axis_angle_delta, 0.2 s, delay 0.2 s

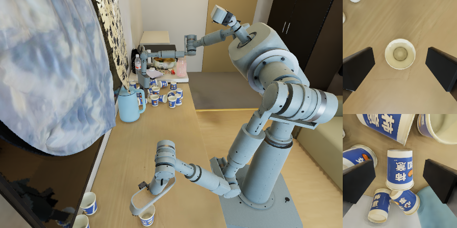R 681 -435 84, 8 6 -100, -61 79 0, 77. L 415 483 130, 29 -22 -93, -63 -77 -1, 83. Camera 265 859 813, 12 -82 -57, -99 -14 0

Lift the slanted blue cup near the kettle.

right position: 0.1 0.2 -2.2; rotation: 0.55 0.78 0.31 0.3; gripper: 7.5
left position: 0.0 -0.2 -0.1; rotation: 0.62 -0.40 -0.68 0.1; gripper: 8.3
